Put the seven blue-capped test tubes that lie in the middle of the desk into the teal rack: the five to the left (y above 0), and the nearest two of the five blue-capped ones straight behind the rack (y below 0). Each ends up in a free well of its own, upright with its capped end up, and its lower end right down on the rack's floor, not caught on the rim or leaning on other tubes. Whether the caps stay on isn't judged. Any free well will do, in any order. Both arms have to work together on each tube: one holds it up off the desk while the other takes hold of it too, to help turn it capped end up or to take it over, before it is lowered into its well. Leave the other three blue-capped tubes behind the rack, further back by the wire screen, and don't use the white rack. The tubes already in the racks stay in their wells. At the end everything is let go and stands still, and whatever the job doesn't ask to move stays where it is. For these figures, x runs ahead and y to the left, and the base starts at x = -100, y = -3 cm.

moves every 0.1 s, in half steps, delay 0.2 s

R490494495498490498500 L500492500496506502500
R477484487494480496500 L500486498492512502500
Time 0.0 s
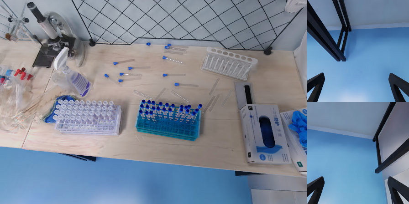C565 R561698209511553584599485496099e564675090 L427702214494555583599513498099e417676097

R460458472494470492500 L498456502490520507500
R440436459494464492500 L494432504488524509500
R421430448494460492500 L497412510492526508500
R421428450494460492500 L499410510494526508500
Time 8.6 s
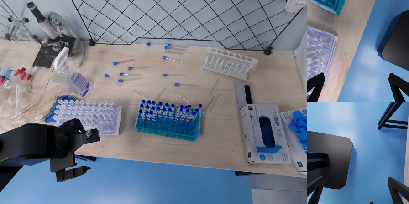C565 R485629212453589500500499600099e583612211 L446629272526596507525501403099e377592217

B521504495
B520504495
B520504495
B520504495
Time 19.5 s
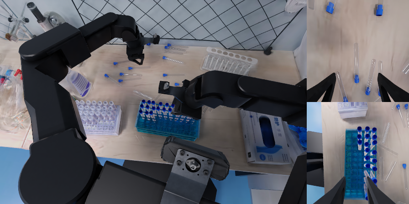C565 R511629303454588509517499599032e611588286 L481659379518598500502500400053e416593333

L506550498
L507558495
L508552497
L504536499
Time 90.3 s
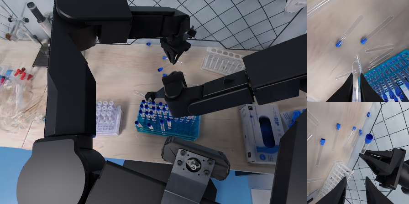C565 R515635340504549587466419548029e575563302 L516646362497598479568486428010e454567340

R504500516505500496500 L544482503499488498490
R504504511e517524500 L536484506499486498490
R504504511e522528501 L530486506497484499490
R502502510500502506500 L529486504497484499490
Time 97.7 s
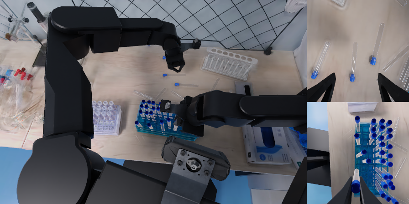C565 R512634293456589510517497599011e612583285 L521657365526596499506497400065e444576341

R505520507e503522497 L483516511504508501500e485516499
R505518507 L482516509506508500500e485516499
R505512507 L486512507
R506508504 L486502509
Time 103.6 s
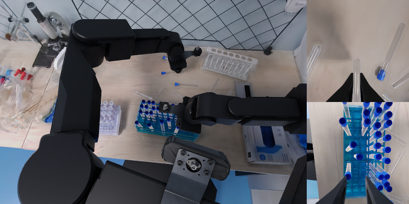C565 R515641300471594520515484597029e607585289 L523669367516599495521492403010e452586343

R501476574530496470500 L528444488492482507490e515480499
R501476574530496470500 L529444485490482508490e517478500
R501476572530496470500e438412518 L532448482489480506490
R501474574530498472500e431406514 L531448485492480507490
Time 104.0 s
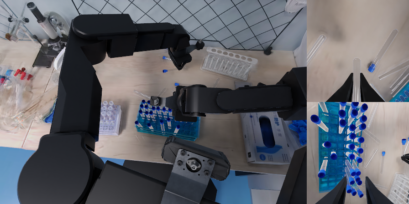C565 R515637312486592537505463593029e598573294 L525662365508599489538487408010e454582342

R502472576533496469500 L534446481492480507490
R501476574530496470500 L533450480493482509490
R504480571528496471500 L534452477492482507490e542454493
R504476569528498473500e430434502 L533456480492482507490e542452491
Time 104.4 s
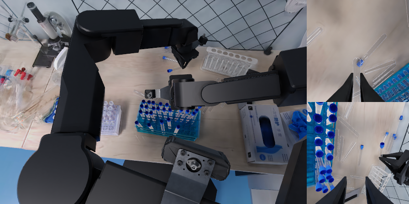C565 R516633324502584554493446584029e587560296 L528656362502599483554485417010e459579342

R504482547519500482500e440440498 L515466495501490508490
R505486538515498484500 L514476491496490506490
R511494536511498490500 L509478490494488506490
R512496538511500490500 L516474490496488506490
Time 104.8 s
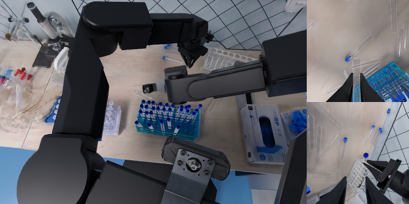C565 R517631333512575565484437576029e578553297 L532651359500598478563483425010e465574341

R505492530511500494500 L517474494498492505490
R502494523507500495500 L515474499497492503490
R503494520 L511478500497488503490
R504496522 L511476502498486505490
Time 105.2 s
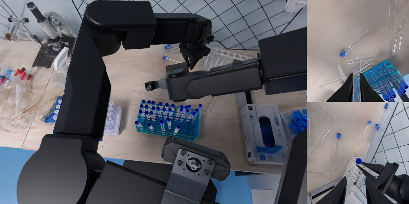C565 R519632338515572567481435574029e576552298 L533649356497596474569483429010e467573341

R506496521 L513474500498488505490e519478493
R504494516 L513478502501494502490
R505496513 L508482504499494503490
R505498513 L503484503498488505490
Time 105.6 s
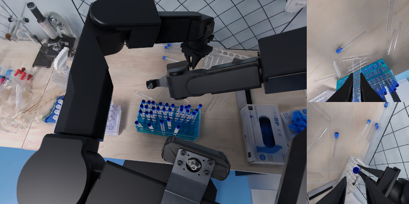C565 R520633340515572568481435573029e576552298 L535647355496596471574484435010e470572340

R505496513 L506486504499490503490
R504494511 L507488502
R503494509 L504488505
R502494510 L504488505
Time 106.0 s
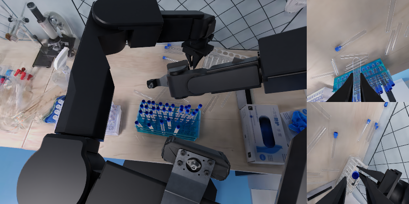C565 R520633340515572568480435573029e576552298 L535647355495595470577484439010e471571340

R502494510 L504488505
R502492510 L503488503
R502494506 L503488503
R501498502 L503494501
hold
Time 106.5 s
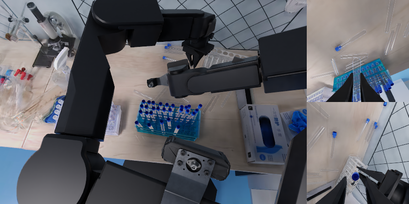C565 R521633341516571568480434573029e576552298 L535645356496595470578484439010e471571340

hold
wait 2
R505502507
R510508511
R519516518
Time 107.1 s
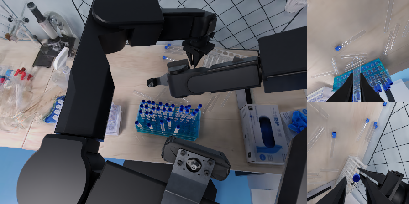C565 R520633341515571569480434573029e576552298 L535645356496595470578484439010e471570340

R525522523
R524524519e529536504
R520526514e530542506
R508524505496502506500
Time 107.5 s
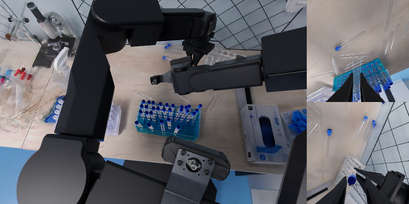C565 R525634346516569570478433571029e578554298 L535645356496595470578484439010e471570340

R498508507
R494502502499500503471
R496504499499500503471
R495504498499500503484e507514502
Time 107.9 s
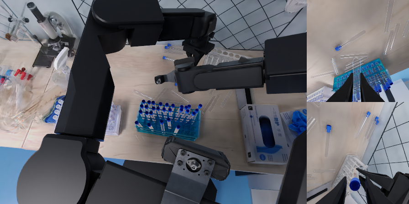C565 R527637347517570569479434572016e581557298 L535645356496595470578484439010e471570340

R495502498499500503490
R493502498499500503490
R493502498499500503490
R493502498
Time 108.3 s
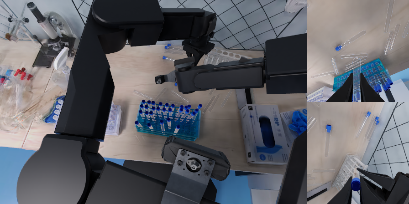C565 R527637347516570569479434572011e582558298 L535645356496595470578484439010e471570340

R495502498
R496502499
R496502499
R496502499 L500500500500500500522
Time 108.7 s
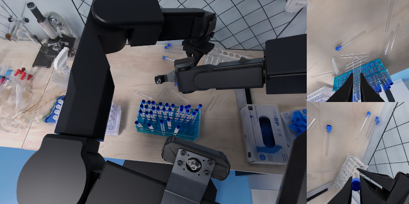C565 R527637347516571569480434572011e582558298 L535645356496595470578484439010e471570340

L502500499500500500522
L502500499500500500519
hold
hold
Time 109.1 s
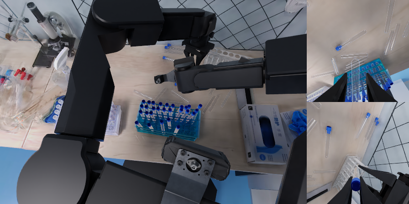C565 R526637347516571569480434572011e582559298 L535645356496595470578484439031e471570340

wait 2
R495494493494502506490 L501498502
R489486487486502514490 L501496504
R477462478482504521490 L504492511503508497500
R476440475482506526490 L505490519506514494500
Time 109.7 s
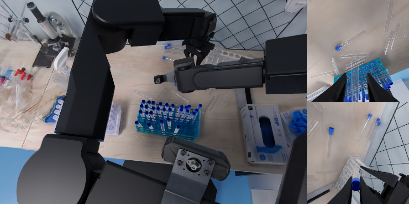C565 R524638345513575564483438576011e583558297 L535645355495595470578484439031e472570340

R482444485490504519490 L503490520507508495500
R481442477492502518490 L494498513508512493500
R476448458480504522490 L489506504512522487500
R485452469489500517490 L484506502507514491500
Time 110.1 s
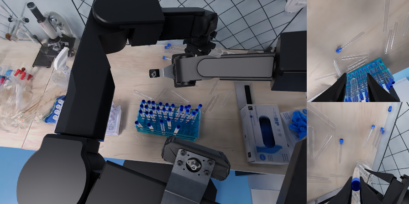C565 R520631340503585552496448585011e587556295 L537645357497596473571483431031e471570340

R496466459492500518490 L479508495505516492534
R504482435482502521490 L485512495510524488534
R504488441486500516490 L484510491505518492522
R504494441485500518490 L482514492506516494500
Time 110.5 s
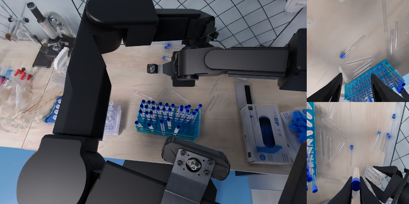C565 R517625331492590542505458591011e592556292 L535646357501598480559483421062e467570340

R500502423479500525490 L486518490509522490500
R507500438485500518490 L483518487504518492500
R509500437483500517490e549536478 L480522490504518492500e479498501
R501496425478500523490e553542475 L483526493509522490500e479498501
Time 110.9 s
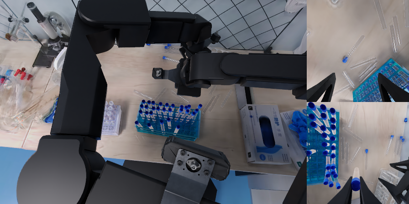C565 R519625321481593533512469594011e601559288 L534647355505599484547484413065e462570341

R503500437484498521490 L477520496508516497500
R509498437485500518490 L482512498506516494500
R503494427480502522490 L485518499511522490500
R507498436485498518490 L482520496506516494500
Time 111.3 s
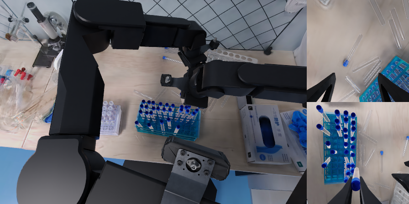C565 R518625311469593521517484597011e609565284 L534651354510599488533486407065e459571341

R509508437490498512490 L480526492504516494500
R505510432490500512490 L487530494507522491500
R505510437491496510490 L482528492503516497500
R504522469497496503490e514534493 L483528495503512497500
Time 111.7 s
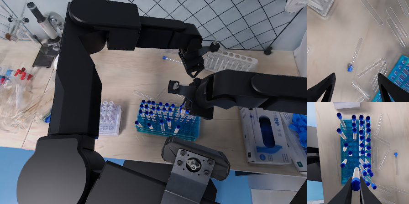C565 R519626299459590513520495598011e615570280 L534653353517598493518490402065e457572341

R501530496 L489526498506516494500
R500536500 L485526495504516494500
R503526501 L483524495503510497500
R504524505 L487520498503510497500
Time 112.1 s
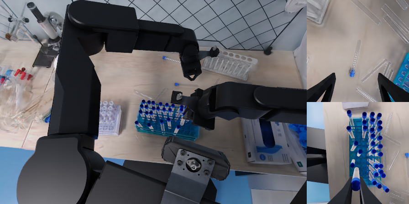C565 R519630296456589511519497598011e617575279 L534656353521598495507494400065e455573342

R503522508 L487520498503512497500
R503520508 L487520498504510499500
R502518506 L484520502504508499500
R501518504 L487516500503508497500e482520502
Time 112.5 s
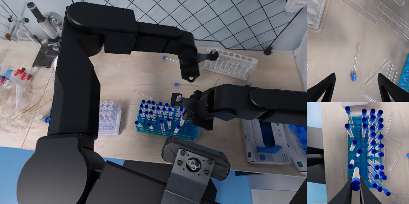C565 R520634298456589511519497598011e617578279 L534657353524597497499497400065e454575342

R501518504 L485518499503510497500e482522502
R499518504 L490516495502512493500
R501512502 L494506500502508495500
R499508498 L494504500
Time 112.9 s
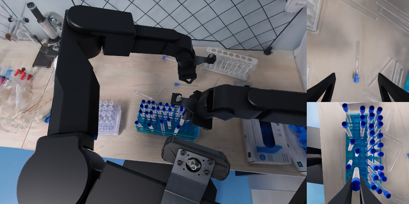C565 R520636299456589512519497598011e617579280 L533659353527596498490501400065e453576342

R499504498 L494504500
R499504498 L494504500
R499504498 L492504501
R499504496 L494504500
L494502500
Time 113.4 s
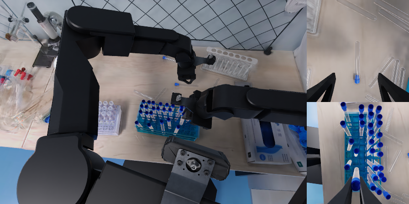C565 R520637299457589511519497598011e617580280 L533659353527596498489501401065e452577342

hold
hold
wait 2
R502504499 L502506499500500500470
R504508499 L504512499500500500470
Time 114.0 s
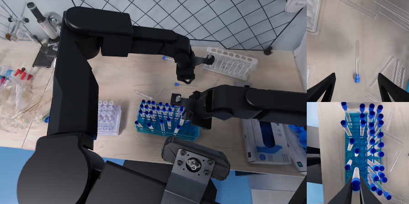C565 R520637299457589511519497598011e617580280 L532660353528596498490501401065e452577342

R508518497 L510524498498500501482
R510526498 L515534499
R510536498 L521542499
R510542503497504499490 L520544501
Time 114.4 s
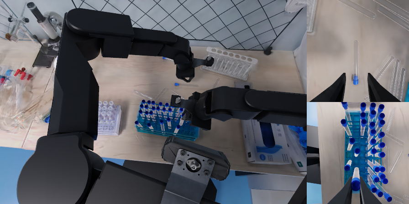C565 R520640298456589511517496598011e617582280 L533663352528596497489500401034e453580342

R510546503497504497490 L518542504
R510542503 L513544506501500504500
R508526504 L508532504
R506524504e504524494 L506528504
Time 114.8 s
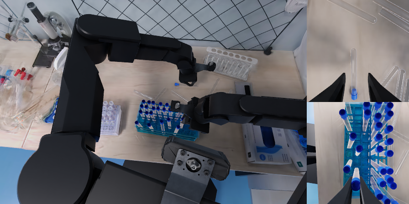C565 R520648298457590511517497598011e616586281 L537670351529596496488500401034e456584343

R505524507e504526494 L506524506
R503524503 L504526505e511522500
R506514506 L503524503e508520499
R506514506 L507518502
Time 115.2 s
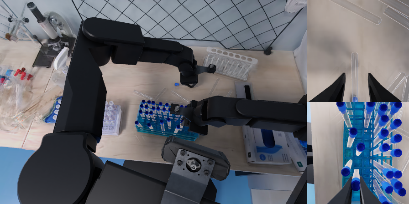C565 R520652298457590510517497598011e616590281 L537674351528596497488500401034e459587343

R506518504 L511510507
R505520502 L513508506
R508514504 L511508502
R506512504 L510508503
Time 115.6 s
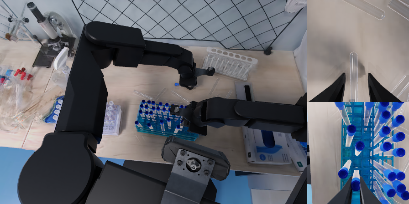C565 R520655298457590511517497598011e616592281 L537677351527596496488499401034e459589343

R506510504 L508508505
R505508502 L508506505
R505506502 L508504504
R506504504 L508502504
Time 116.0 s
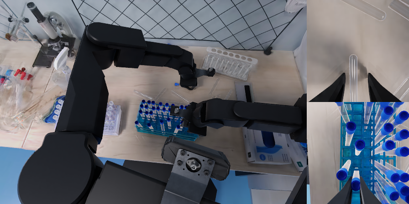C565 R520656298457590510517497598011e616593281 L538678351527596496488499401034e460590343

R506504504 L508502504
R506504504 L505502502
R506504504
R505502502
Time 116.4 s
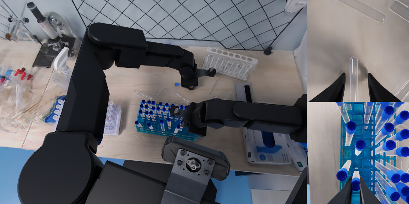C565 R520656298457590510518497598011e616593281 L539678351527596497488500401034e461590343

R505502502
R505502502
R505502502
R503502503
hold
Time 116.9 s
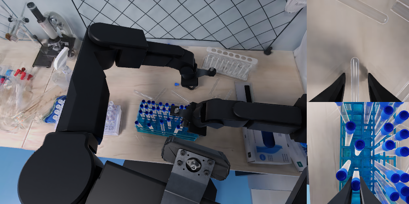C565 R521656299457590511518497598011e616593281 L539678351527596497488500401034e461590343

hold
R503502501500502500520 L500500500500500500465
R503502501500502500520 L500500500500500500465
R502502499500500500518 L500500500500500500479
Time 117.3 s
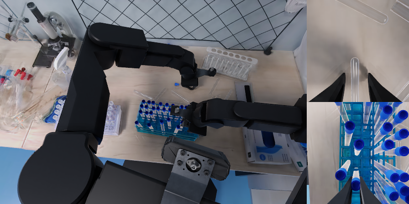C565 R521656299457590511518497598012e616593281 L539678351527596497488500401021e461590343

R496496495 L500500500500500500490
R495496498 L500500500500500500490
R495496498 L500500500500500500490
R497496497
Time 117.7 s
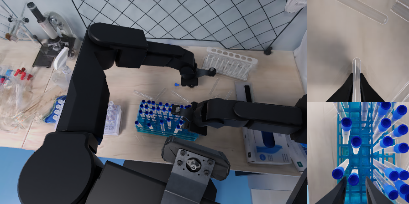C565 R521657299457590511519497598029e617593280 L539678351527596497488500401010e461590343

R497488499 L500496500
R497482499 L500492500
R497460499 L500478500499494503490
R497438499 L500466500496488506490
R494424513511498496500 L503456501494482506490
R493426517519496487500 L506450500492478507490
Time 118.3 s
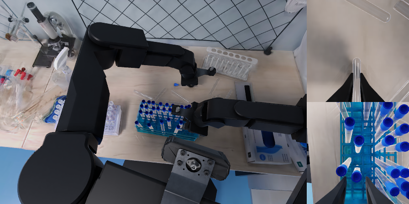C565 R522653298458590509519499598029e616590281 L537677352523597496494498400010e461589343

R488434526525492480500 L508450497491478510490
R479440531528488477500e458450536 L509452495491478510490
R480454545529490475500e450454539 L511452496492478507490
R479464552528492477500 L511452496492478507490
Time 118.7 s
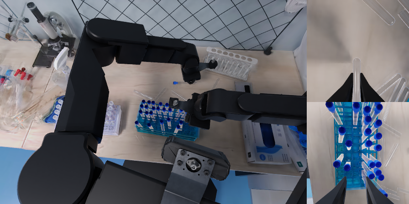C565 R522642304472594521516483597029e612580284 L537670353515599493513491401010e461585343

R484470563529494475500 L508452499493478509490
R490476565528496473500 L508452499493478509490e504486499
R490480565528496471500e430430530 L507452502490478508490e504484499
R487478564528494471500e424422525 L506454500489476506490
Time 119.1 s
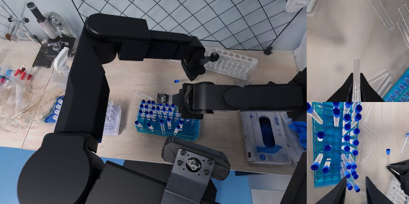C565 R520636314487591538506462592029e602571291 L536663353508599490532488406010e463582342

R490474567531494468500 L503456509493476511490
R491478565528496471500 L506450511493476509490
R493484562526496472500 L505452515493474509490
R495482562527498473500e422440509 L503456514493476509490
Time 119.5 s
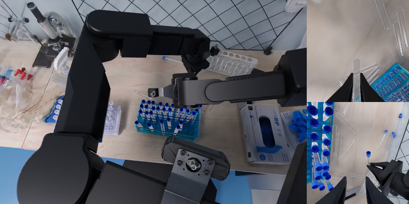C565 R518633325503584555493445583029e589560295 L536657352502598482549484414010e465579342

R497486544517500483500e435442502 L505468513497484503490e515464495
R503488537514498484500 L506470511496486501490e514464493
R508498533509498490500 L493472515499486509490
R510500533510500492500 L494478513496484508490
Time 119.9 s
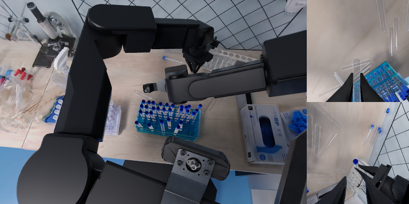C565 R517631334512575565483437576029e578553297 L537651353500597477560482422010e467575341

R503496525508500493500 L496484508498488505490
R500500519 L498484507498490505490
R502498518 L498484507496488506490
R507500519 L499484509496486508490
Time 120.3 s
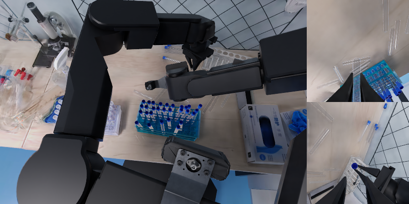C565 R519632338515572568480435573029e577552298 L536648354498597474568482429010e469572341

R508500516 L499484509496486508490
R508502516 L499484509498486505490
R507502514 L498486507498486505490
R506500511 L498488505499492503490
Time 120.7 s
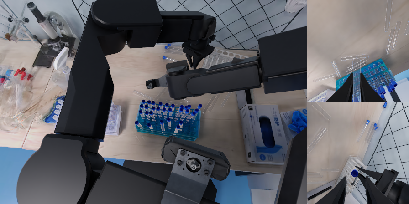C565 R520632340515571568480435573029e576552298 L536646355496596471575484436010e471572340

R505498507 L501492504
R504498505 L499492504
R504498505 L499492503
R504498505 L499492503
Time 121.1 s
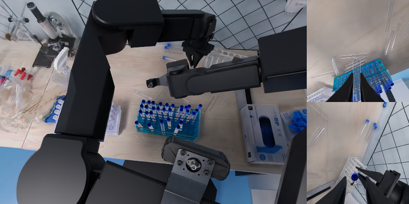C565 R520632341515571569480434573029e576552298 L535646355496595470578484439010e471571340

R503500503 L499494503
hold
hold
hold
hold
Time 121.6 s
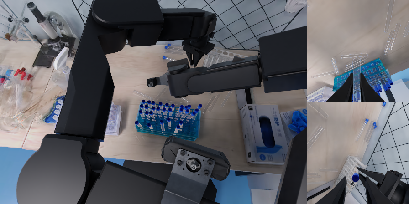C565 R520632341516571569480434572029e576552298 L535645356496595470578484439010e471570340

R504504505
R508510510
R517518517
R521526522
R521528518e525536506
R518524515e525538506
